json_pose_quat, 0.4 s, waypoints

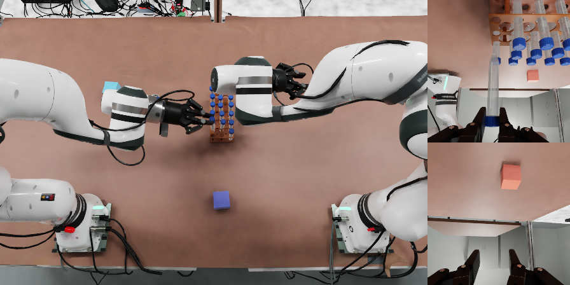R 414 -287 287, 26 -88 -41, 96 29 -1, 42. L 304 40 212, 2 -91 -41, 100 1 2, 20. Camera -91 18 1045, 35 1 -94, 0 -100 -1
{"right": {"position": [0.414, -0.287, 0.287], "rotation": [0.435, 0.496, 0.675, -0.329], "gripper": 0.042}, "left": {"position": [0.304, 0.040, 0.212], "rotation": [0.393, 0.592, 0.593, -0.378], "gripper": 0.020}}

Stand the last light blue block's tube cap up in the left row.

{"right": {"position": [0.415, -0.284, 0.285], "rotation": [0.434, 0.497, 0.675, -0.330]}, "left": {"position": [0.306, 0.040, 0.178], "rotation": [0.386, 0.588, 0.599, -0.383], "gripper": 0.000}}
